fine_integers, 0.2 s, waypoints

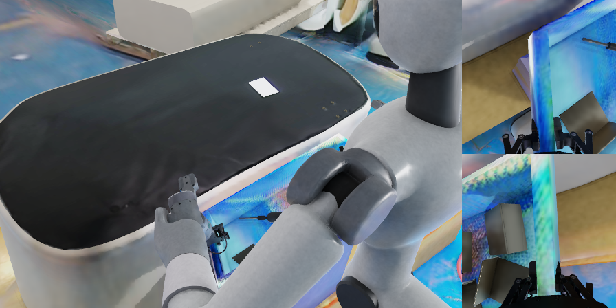R 344 -438 789, 49 23 -84, -18 -92 -36, 18. L 360 184 790, 25 -44 -86, -43 -85 31, 17. Camera -255 632 1640, 62 -51 -59, -63 -78 1
34448,-43797,78909,-27163,3813,-6806,1847,36002,18446,79041,26436,-5264,4832,1748

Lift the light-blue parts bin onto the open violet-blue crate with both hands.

35390,-43417,75835,-26935,3741,-7166,0,36701,17732,75825,26184,-5258,5218,0
